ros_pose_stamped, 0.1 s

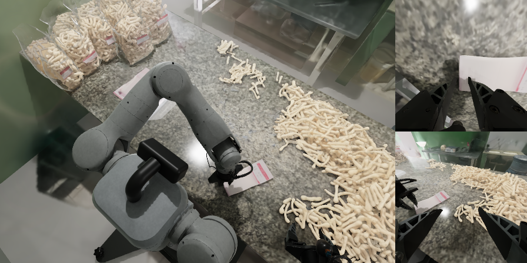R 251 -404 222, 74 31 -59, 37 -93 -1, 82. L 259 -101 28, -9 -17 -98, 89 -46 0, 30. Camera -32 -202 1025, 37 32 -88, 63 -77 -1
right_pose: {position: {x: 0.2509, y: -0.4044, z: 0.2220}, orientation: {x: -0.877, y: -0.167, z: -0.442, w: 0.090}}
right_gripper: {position: 0.0822}
left_pose: {position: {x: 0.2586, y: -0.1010, z: 0.0285}, orientation: {x: 0.850, y: 0.517, z: -0.083, w: 0.051}}
left_gripper: {position: 0.0296}

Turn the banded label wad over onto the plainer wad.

left_pose: {position: {x: 0.2583, y: -0.1022, z: 0.0202}, orientation: {x: 0.850, y: 0.518, z: -0.082, w: 0.051}}
left_gripper: {position: 0.0304}
